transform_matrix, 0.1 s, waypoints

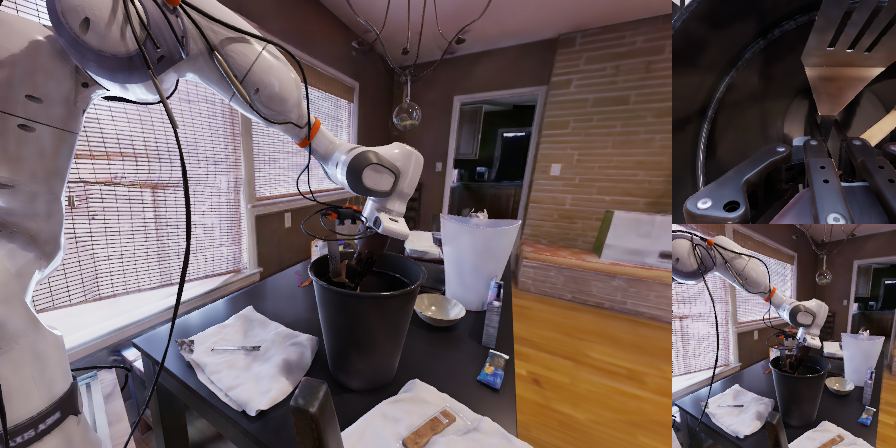R 537 -139 218, -22 25 -94, 95 27 -15, 12. Camera 89 -526 510, 70 69 -22, 70 -71 1
matrix: -0.211 0.952 -0.223 0.537 0.931 0.265 0.251 -0.139 0.299 -0.155 -0.942 0.218; gripper: 0.012

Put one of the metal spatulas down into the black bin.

matrix: -0.215 0.959 -0.183 0.535 0.930 0.259 0.261 -0.137 0.298 -0.114 -0.948 0.152; gripper: 0.000
